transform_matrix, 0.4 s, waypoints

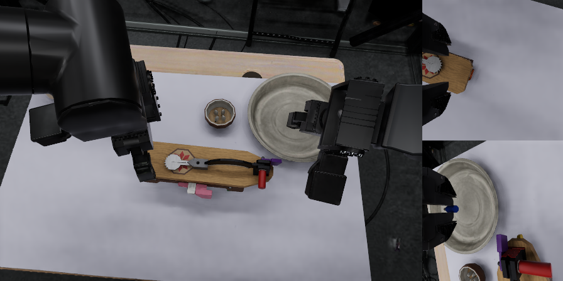R 482 -149 138, 40 3 -91, 13 99 8, 11. L 384 162 161, 4 2 -100, 96 29 5, 43. Camera 155 21 759, 41 3 -91, 7 -100 0
right matrix: -0.906 0.126 0.403 0.482 0.148 0.989 0.025 -0.149 -0.396 0.083 -0.915 0.138; gripper: 0.011
left matrix: -0.286 0.957 0.043 0.384 0.958 0.286 0.017 0.162 0.004 0.046 -0.999 0.161; gripper: 0.043

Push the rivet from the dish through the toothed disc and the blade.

right matrix: -0.895 0.373 0.245 0.469 0.415 0.898 0.148 -0.109 -0.165 0.234 -0.958 0.219; gripper: 0.000
left matrix: -0.634 0.772 0.046 0.376 0.771 0.626 0.118 0.156 0.062 0.111 -0.992 0.189; gripper: 0.044
